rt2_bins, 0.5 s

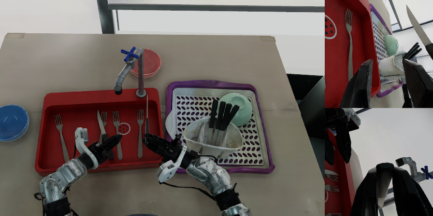R 340 -3 193, 44 88 15, 23 -28 93, 17. L 376 87 121, 70 -68 -21, -12 -40 91, 35. Camera 12 2 885, 52 -6 -85, -3 -100 6

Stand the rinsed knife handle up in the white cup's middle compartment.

0 134 102 158 160 192 122 255 134 138 114 182 138 148 142
